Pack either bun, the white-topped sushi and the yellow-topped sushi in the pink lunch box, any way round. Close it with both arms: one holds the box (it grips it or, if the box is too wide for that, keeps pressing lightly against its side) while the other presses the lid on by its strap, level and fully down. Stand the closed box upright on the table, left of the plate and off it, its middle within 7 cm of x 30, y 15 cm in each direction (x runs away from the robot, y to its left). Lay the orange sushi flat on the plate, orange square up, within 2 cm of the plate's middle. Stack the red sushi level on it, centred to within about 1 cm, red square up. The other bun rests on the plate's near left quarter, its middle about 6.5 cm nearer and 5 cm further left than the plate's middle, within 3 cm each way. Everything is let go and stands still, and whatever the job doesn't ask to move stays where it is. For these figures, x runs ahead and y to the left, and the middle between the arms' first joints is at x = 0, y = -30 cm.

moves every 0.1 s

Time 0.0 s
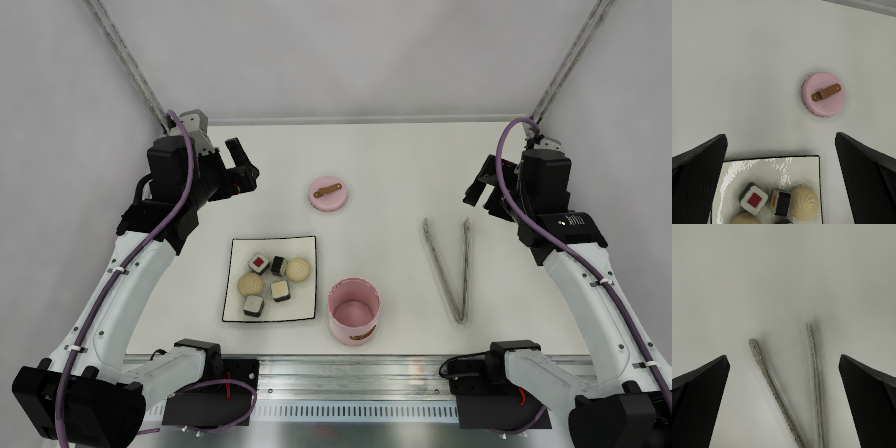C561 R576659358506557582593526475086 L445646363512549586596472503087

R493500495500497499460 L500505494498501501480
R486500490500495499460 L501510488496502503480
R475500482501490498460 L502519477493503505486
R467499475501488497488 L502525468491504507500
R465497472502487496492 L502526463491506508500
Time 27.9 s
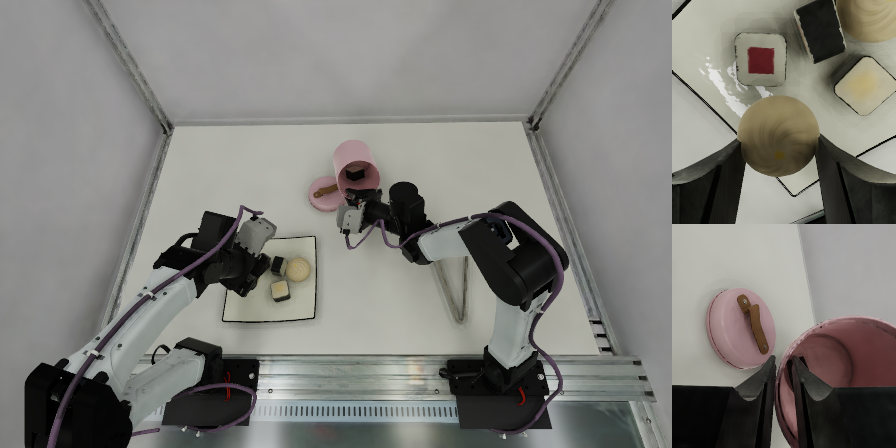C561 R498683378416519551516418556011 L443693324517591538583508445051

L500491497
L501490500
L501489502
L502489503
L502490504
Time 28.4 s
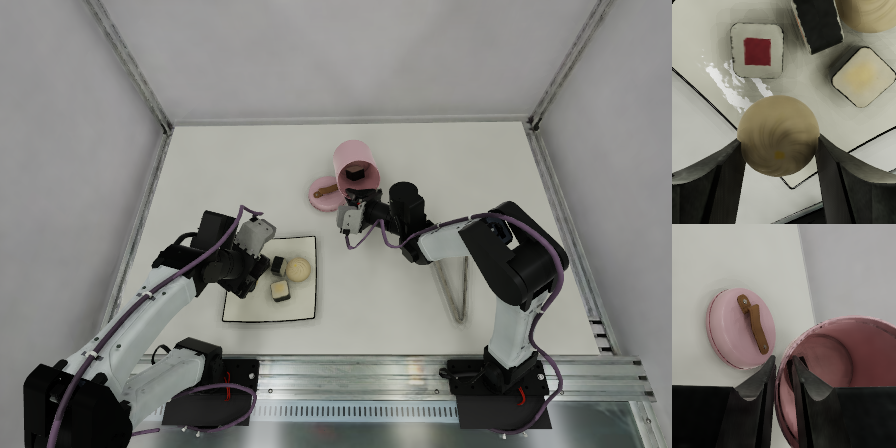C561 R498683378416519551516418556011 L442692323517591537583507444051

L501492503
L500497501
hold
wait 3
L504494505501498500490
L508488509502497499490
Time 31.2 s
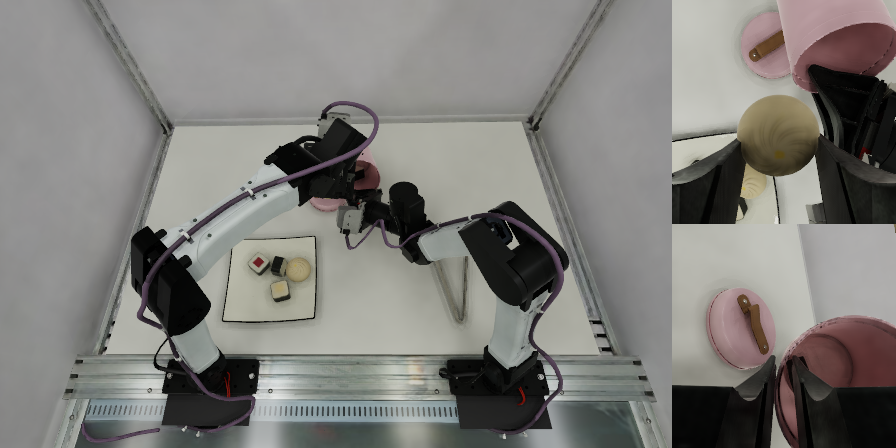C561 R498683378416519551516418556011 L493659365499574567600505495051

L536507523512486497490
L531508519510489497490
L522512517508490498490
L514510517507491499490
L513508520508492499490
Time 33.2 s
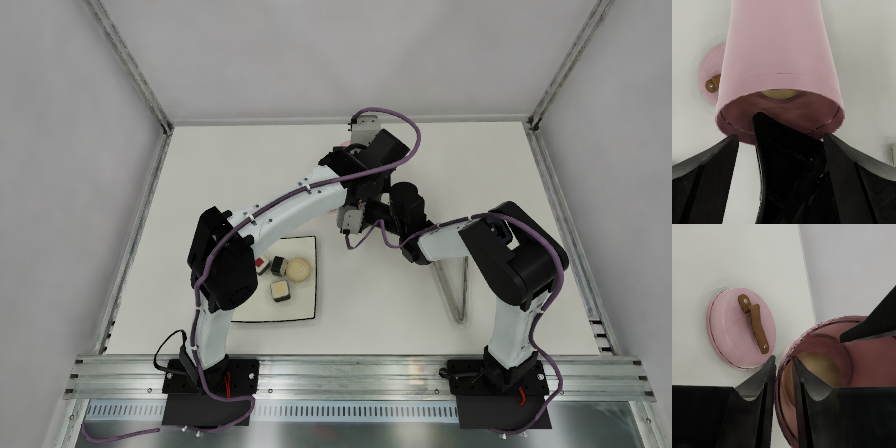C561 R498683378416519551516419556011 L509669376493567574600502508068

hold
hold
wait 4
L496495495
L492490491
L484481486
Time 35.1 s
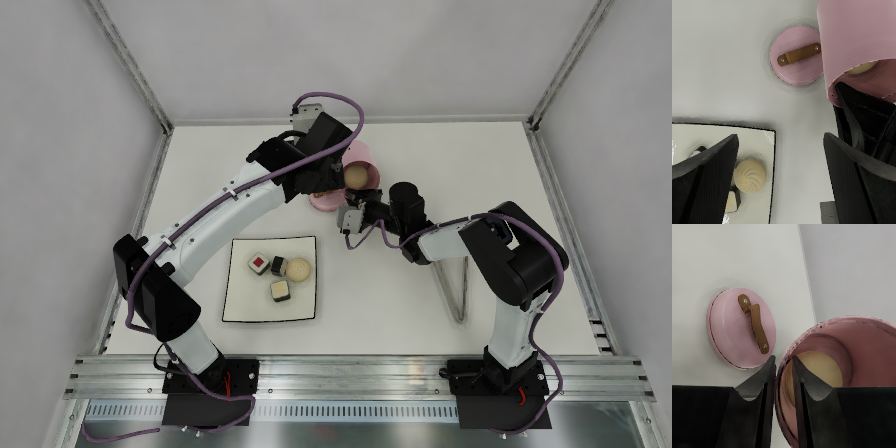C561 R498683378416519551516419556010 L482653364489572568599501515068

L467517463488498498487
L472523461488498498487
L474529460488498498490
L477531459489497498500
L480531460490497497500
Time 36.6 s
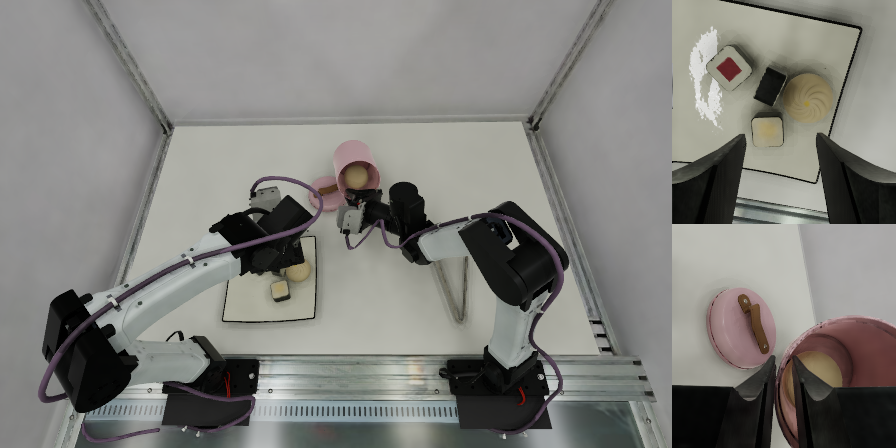C561 R498683378416519551516419556010 L464680330486586548597501526056

L494524472493498497500
L496522477494498497500
L496522479494499497500
L495520481494499498500
L496516483495499498500
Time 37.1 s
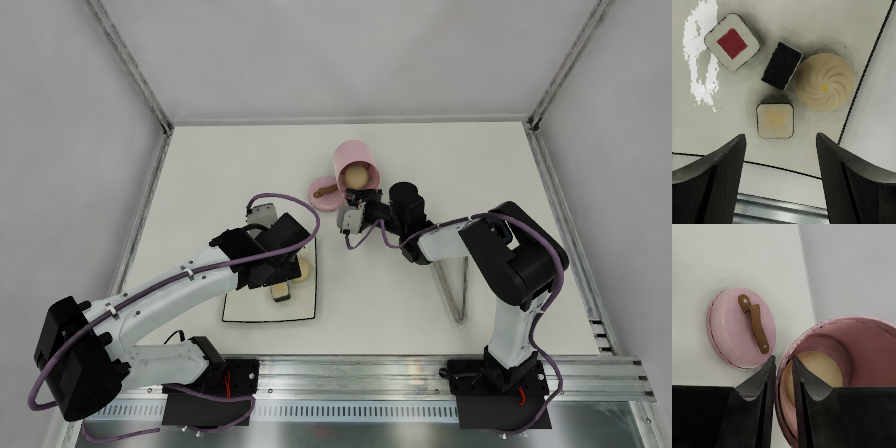C561 R498683378416519551516419556010 L463686325486588545596501529056

L497514485495500498500
L497515484495500498500
L496515484494500499500
L496515484494500499500
L496512485495501499500
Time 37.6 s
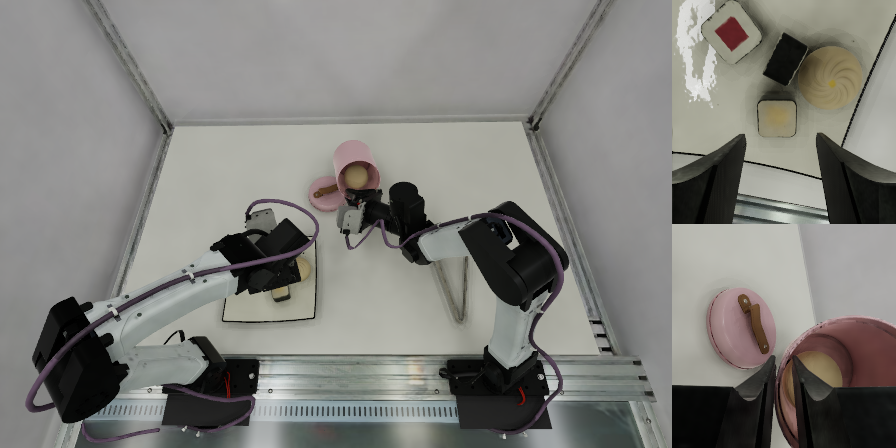C561 R498683378416519551516419556010 L462689324486589544595500530056

L496511486495501499500
L497509487495501499500
L497507489496501499500
L497507489496501500500
L496507489496501500500
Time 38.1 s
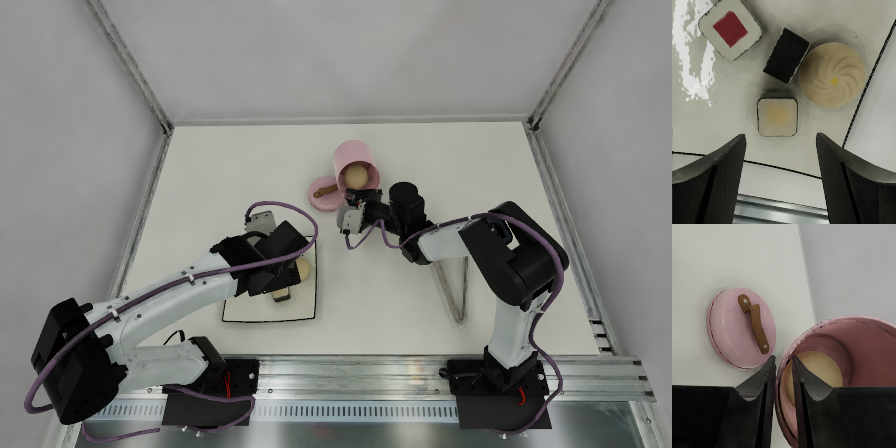C561 R498683378416519551516419556010 L462690323487589543595499530056

L497506490496501500500
L497504492497501500500
L498502495
L498501496
L498501498
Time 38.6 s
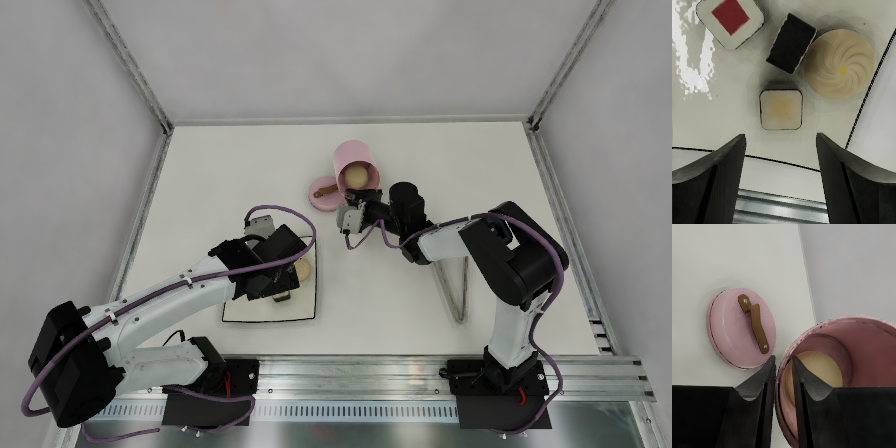C561 R498683378416519551516419556010 L462691321488591541596499529056

L498501499
hold
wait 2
L500506500500500501507
L502512500500501501507
L503518500500502501505
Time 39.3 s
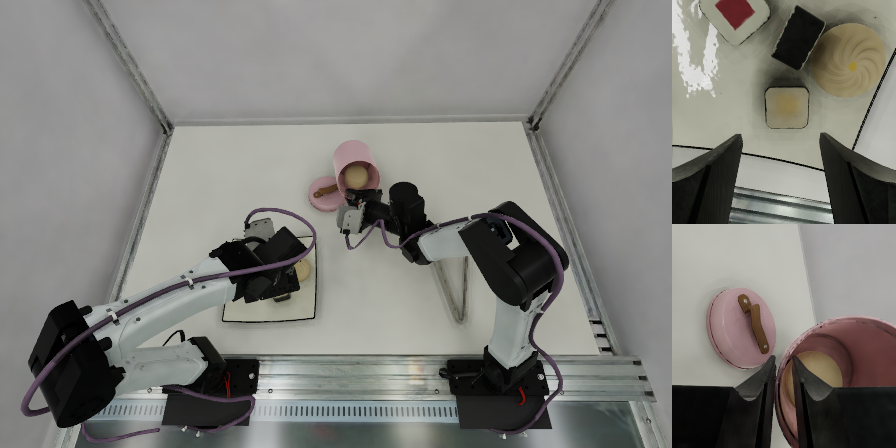C561 R498683378416519551516419556010 L461693319487591539596501529062

L505522503
L506523505
L507522507
L508519508503501498500
L509517508503501498500
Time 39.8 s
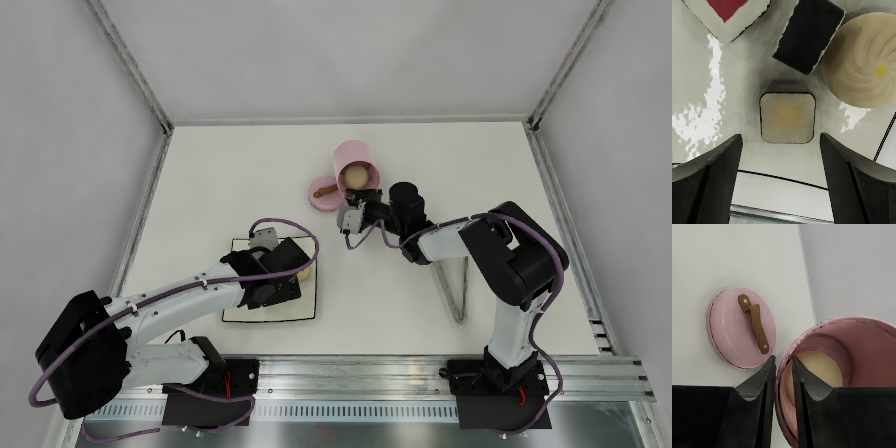C561 R498683378416519551516419556010 L461701318486591538596503528062

L508511507503501498500
L507505507502501498500
L506501507502500498500
L505500506
L504500505
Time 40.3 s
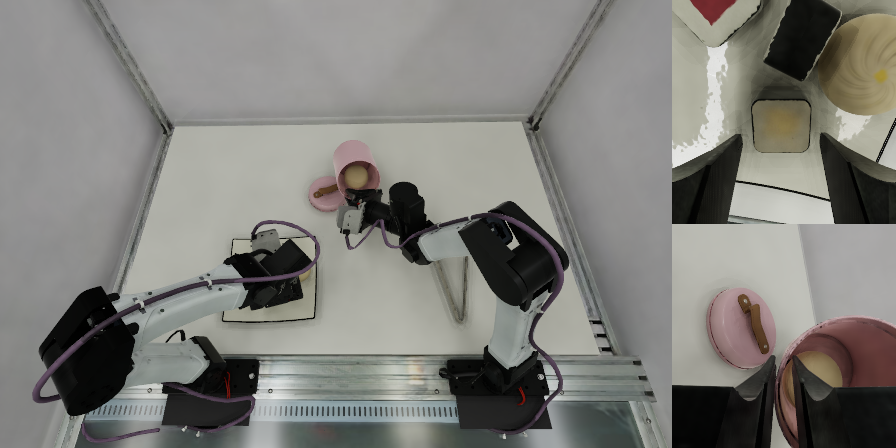C561 R498683378416519551516419556010 L462703319487591539596501528062

L504501505
L503500504501500499460
L502500504501500499460
L502499503501500500468
L501499502501501500481
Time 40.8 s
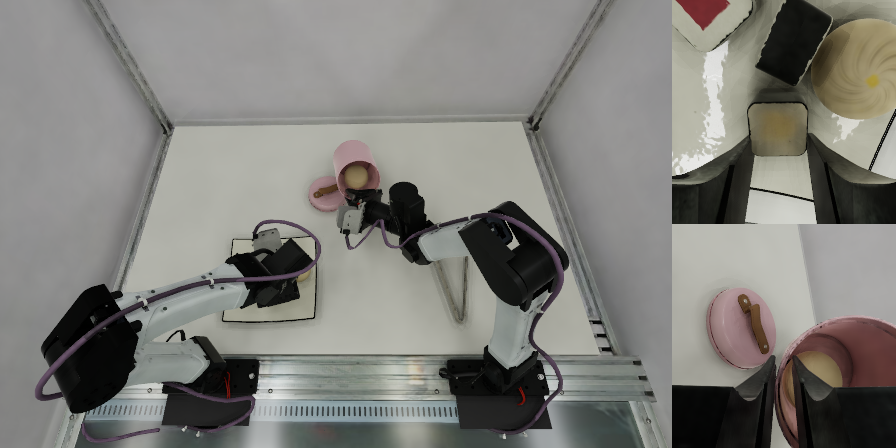C561 R498683378416519551516419556010 L462704320488591540596500528040

L501499501500501500481
L500499501501500500481
L500493501
L500487500
L500474501
L500460501
L501458502
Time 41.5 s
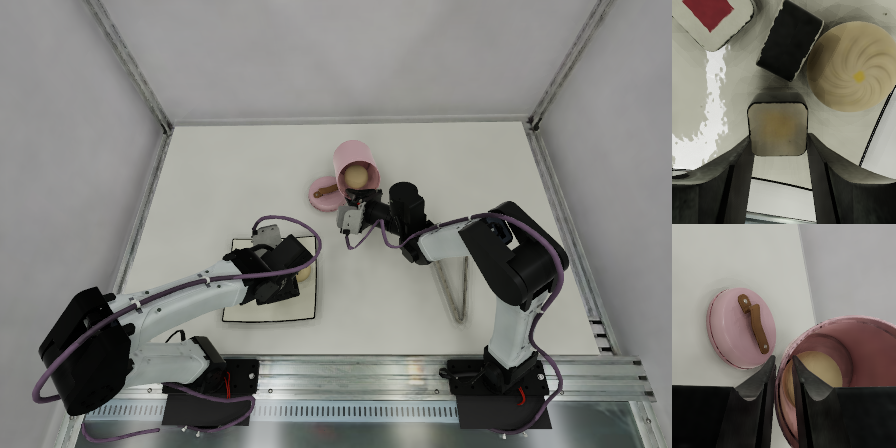C561 R498683378416519551516419556010 L463698321489591540596500528040

L499464500
L495480496
L494489495498500503490
L496492497
L498492499
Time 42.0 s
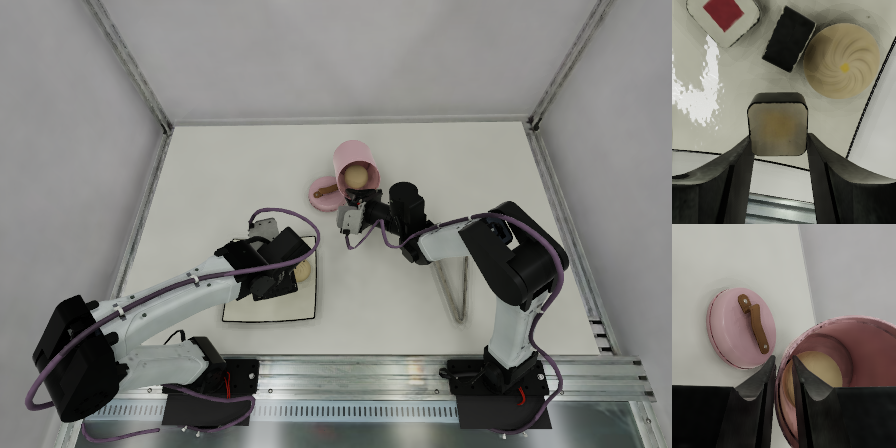C561 R498683378416519551516419556010 L463693320488591540596501528040

L500492500
L500492501
L501493501
L501495501
L500497500
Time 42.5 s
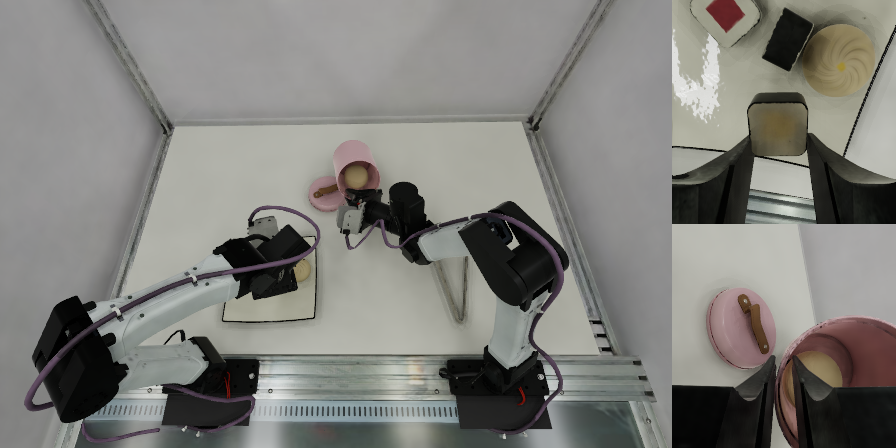C561 R498683378416519551516419556010 L463691320488591540596501528040

hold
hold
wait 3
L502494507502500500490
L504488514503501500490
L509472529505502501490
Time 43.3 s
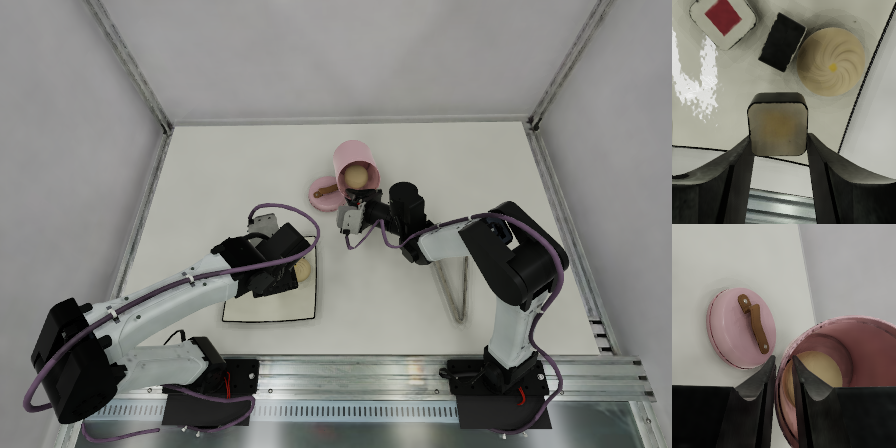C561 R498683378416519551516419556010 L464688322489590542596499527040

L512462541507504502490
L512455551508504504490
L510455554508505506490
L508455553508505507490
L508456553508506508490
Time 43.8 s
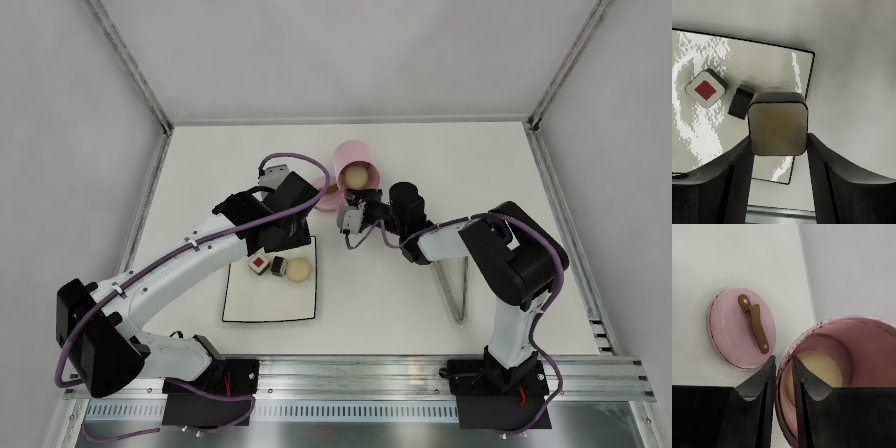C561 R498683378416519551516419556010 L472668341492584554597495522040

L509458552508506508490
L510460552508506508490
L515472546507505508490
L519483541506505507490
L517495531504504507490
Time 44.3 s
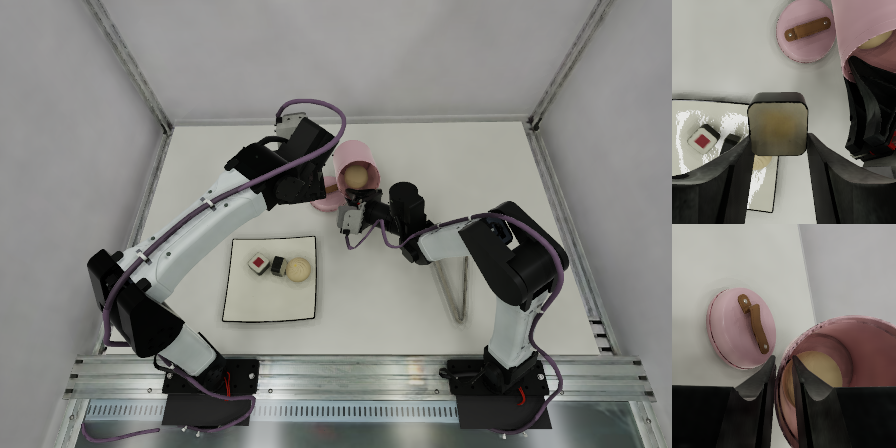C561 R498683378416519551516419556010 L480653359492576564599496516040

L523505526504504506490
L530509523506503505490
L536511522507504504490
L543514522508504502490
L544515524509503501490
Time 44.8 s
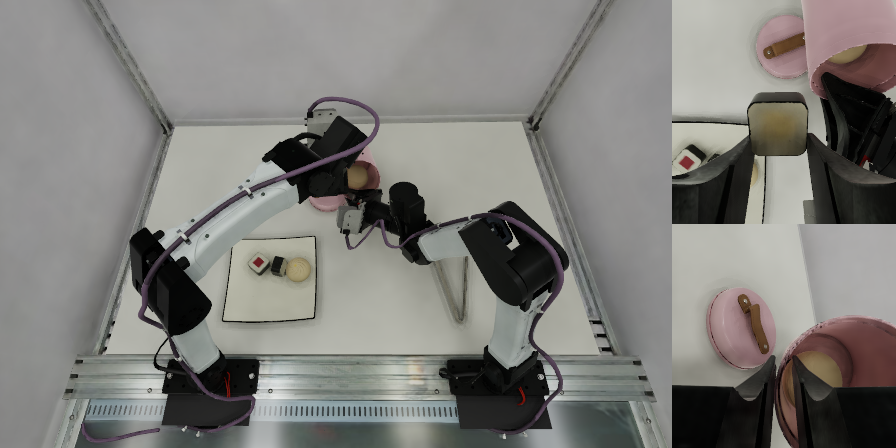C561 R498683378416519551516419556010 L491657364491573568599502511040

L544515524509502501490
L536511521508502500490
L530512521507501499490
L523513520506500499490
L520512521506500499490
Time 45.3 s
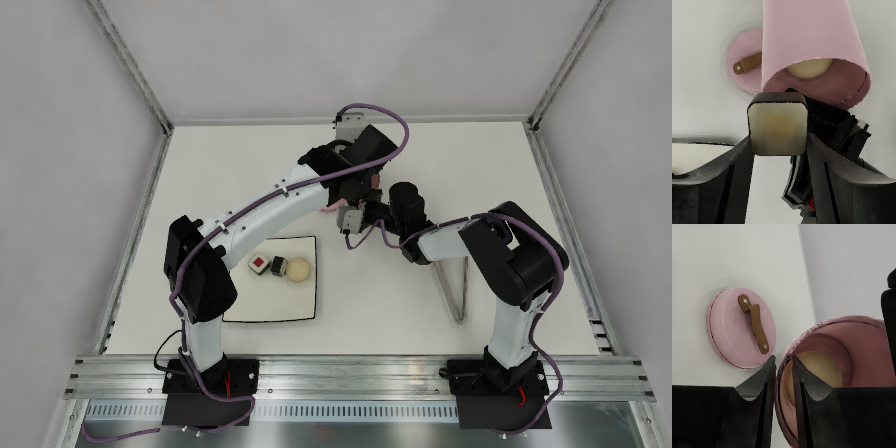C561 R498683378416519551516419556010 L502662370492569572600503509040

L520514519505500499490
L518513515504501499490
L516510514503501499490
L513508513503500499490
L512508513503500499490
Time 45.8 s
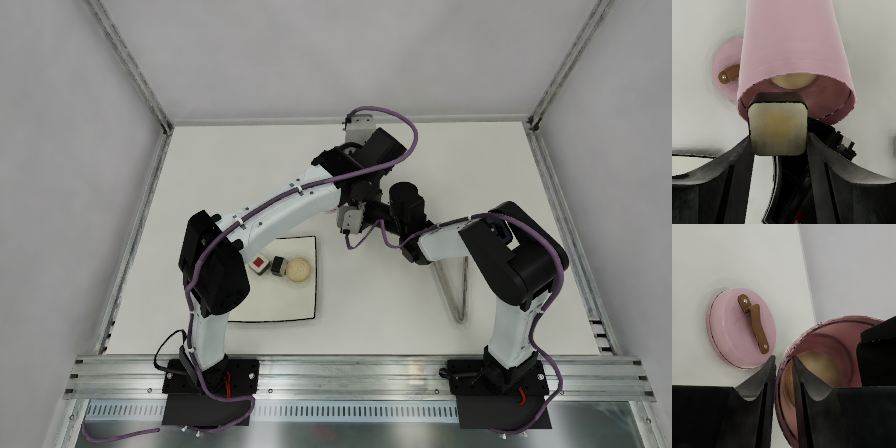C561 R498683378416519551516419556010 L506666373492568573600503509040

L511510512
L510511512
L510510511
L509507510
L507505509
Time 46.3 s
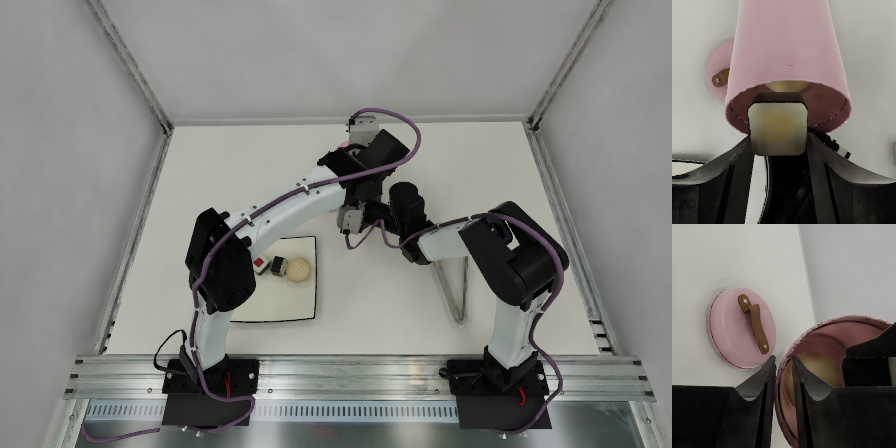C561 R498683378416519551516419556010 L507668374491568573600503509040

L506503508502501499517
L506503507502501499517
L505504507502501499515
L505504506
L504505506
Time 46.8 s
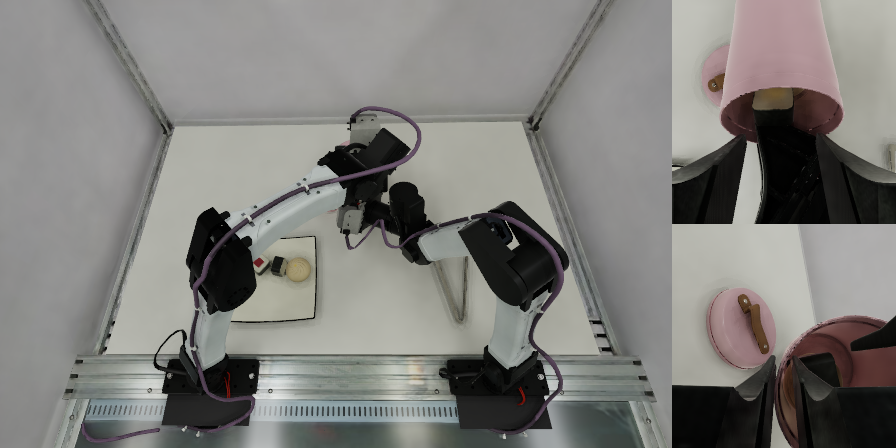C561 R498683378416519551516419556010 L508668375493566575600501508055

L502506504
L500506502
L499504500
L498502500
L497502499
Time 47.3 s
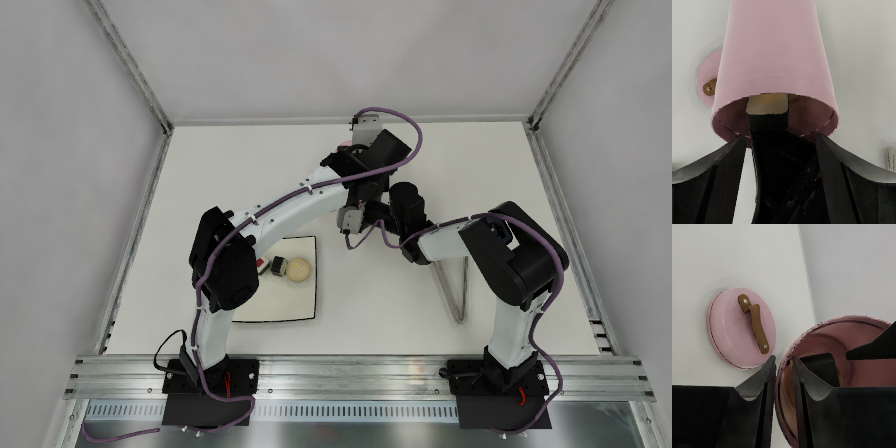C561 R498683378416519551516419556010 L509669376493566575600501508055

L497502499
L497502499
L497502499
L498502499
L498502499
L499501499
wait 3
L495495495
L492489492
L485481486
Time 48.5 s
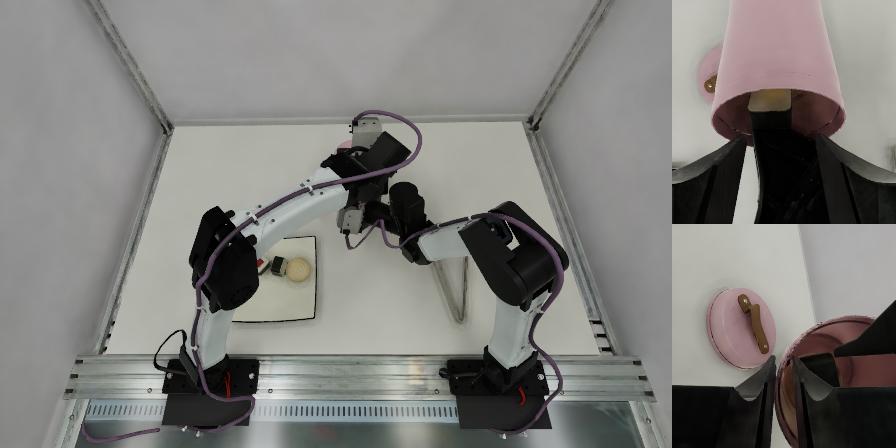C561 R498683378416519551516419556010 L508670376492567574600503508055

L480468482
R505499501499501501491 L469462478497499498500
R511497502498502501491 L462461477494498497500
R515496502496502502491 L459468477491498497500
R528493504493505503491 L455478477488498498500
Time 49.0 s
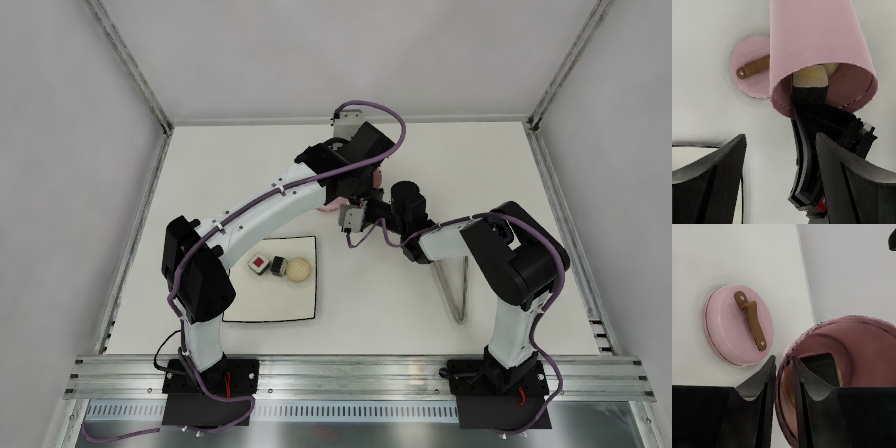C561 R499683379417519552516419556010 L500661370492568572600503508055

R538491503489507504491 L454485475485498498500
R544493501486507504491 L455487472484499498500
R532500497487505503491 L469490476487500497500
R526506495483505503491 L469490474487499497500
R522511492479505503491 L468492472487498497500
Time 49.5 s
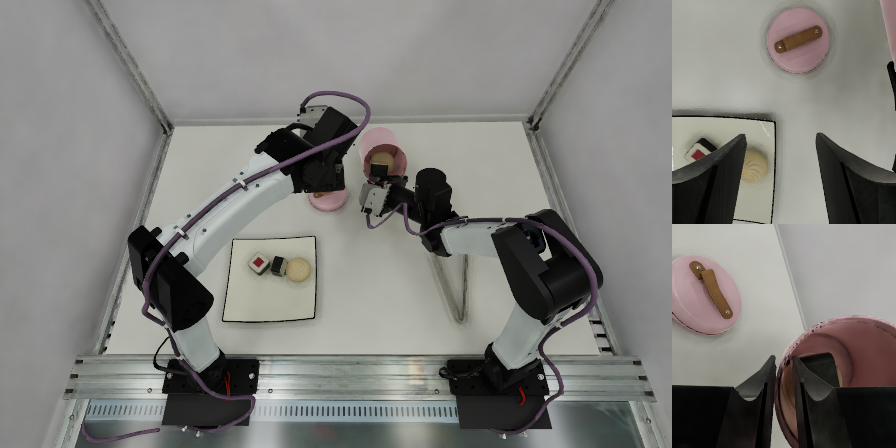C561 R512674384422516560528423557010 L485656365490577562599504512055

R521514491478505503491 L469493473487497497500
R515510493477508504491 L466497470488493496530
R508508494476511506491 L468500467488490494530
R499508494473513507491 L474511464490486493522
R497504496473515507491 L480517465491482492500
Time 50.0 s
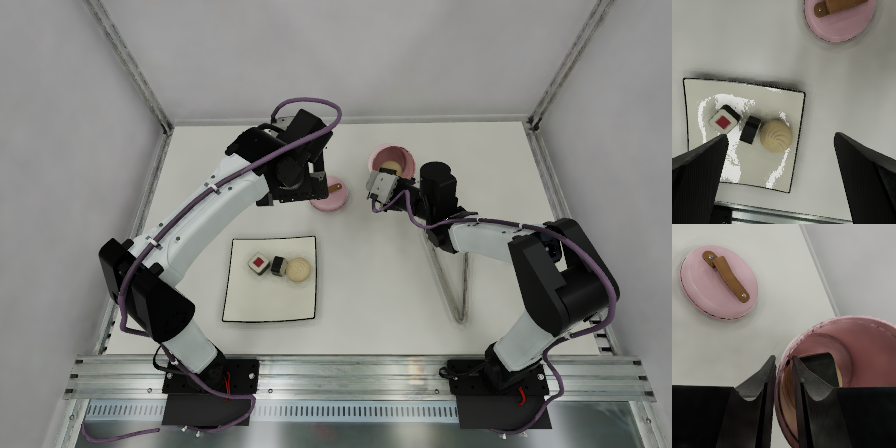C561 R516676382427527562538441571010 L472657355485586550598505521085

R494501496473516508491 L490526467494477492500
R495500496473517508491 L498530470497474491500
R497501496472518507491 L502534471499471491500
R498503496472518507491 L505533473502470492500
R498504494471518506491 L507531476504469491500
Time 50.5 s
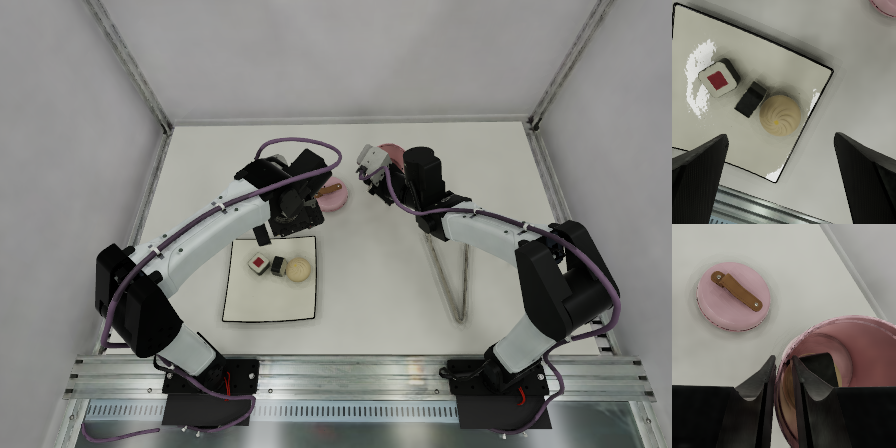C561 R512673383434537565555465576010 L470672344476590537588504547085

R498506493471518507491 L506530479506468492500
R498508492471518506491 L505530480506469492500
R499512492472517505491 L505527482506471493500
R501517492475514503491 L504519487506476493500
R501521492476513502491 L504515492505478494500
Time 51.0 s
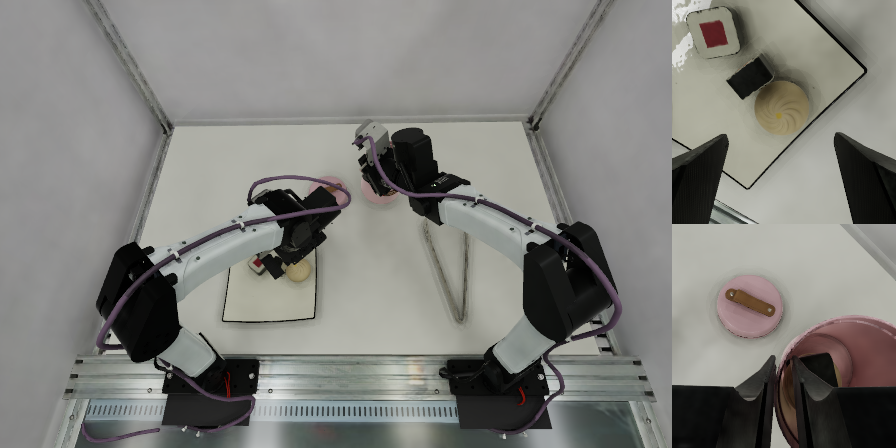C561 R510667383441546566569487571010 L471686336470590531570499571085

R501526492477512501491 L503512495505481495500
R501526493478511500491 L502512495504484496500
R500524493481509500491 L501513494502487497500
R500525494482509500491 L500509495501491499500
R500527494482509500491 L501504497501494499500
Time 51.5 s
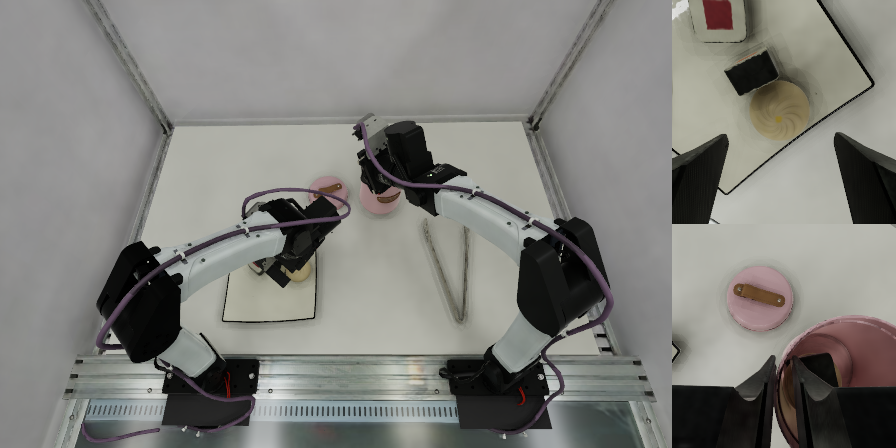C561 R510669382445553564576500565010 L471689336469590530558493581085

R500527494484507499491 L501502497500496500500
R501528494487505499491 L500502496
R502528494490504498491 L499502496
R502528495491503498491 L499502495
R502528495492503497491 L499502496
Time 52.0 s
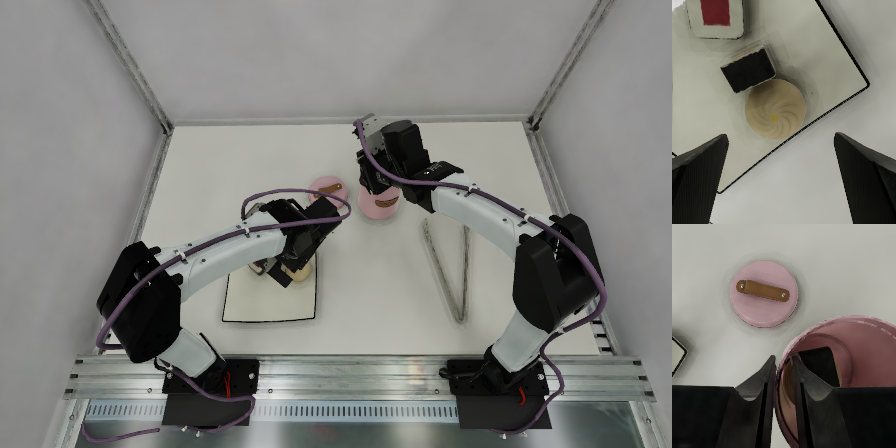C561 R509671382446556563578505562010 L472689336470590530556491582085

R502528495492503497491 L499502497
R502527495492503497491 L498502497
R502526495493502497491 L497501498
R503525495493502497491 L498500498
R503525495493502497491
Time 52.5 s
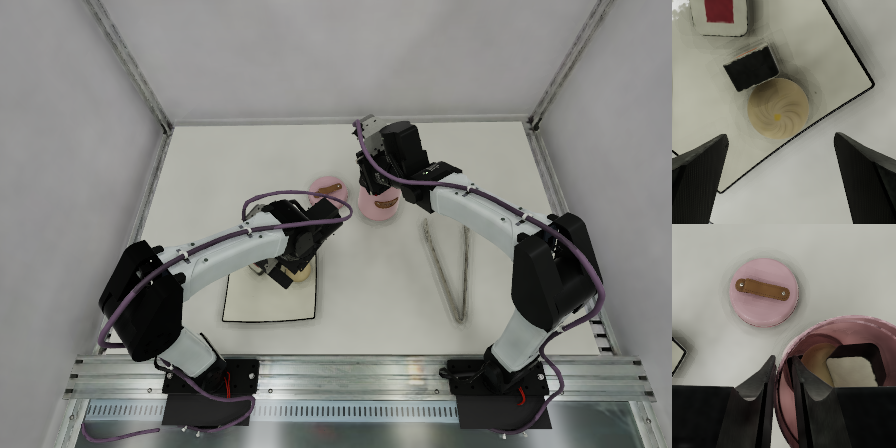C561 R509673382447557562579506561010 L472690335469590529555493583085

R503524495493502497491
R502519495494502498491
R502510496496501499491
R502504497
R502504497
